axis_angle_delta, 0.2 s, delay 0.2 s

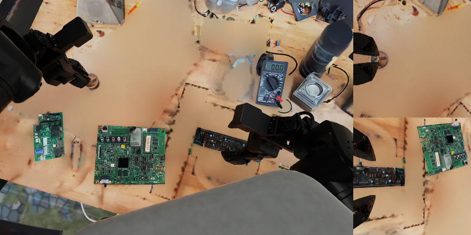R 345 -119 47, 17 49 -85, 95 -32 0, 65. L 527 244 49, 15 -30 -94, -90 -44 0, 10. Camera 149 16 964, 27 -1 -96, -3 -100 0

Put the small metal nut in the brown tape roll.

right position: -0.1 0.0 0.0; rotation: 0.53 0.66 0.54 0.2; gripper: 6.6
left position: 0.1 -0.3 0.2; rotation: -0.53 -0.05 -0.85 0.3; gripper: 0.0
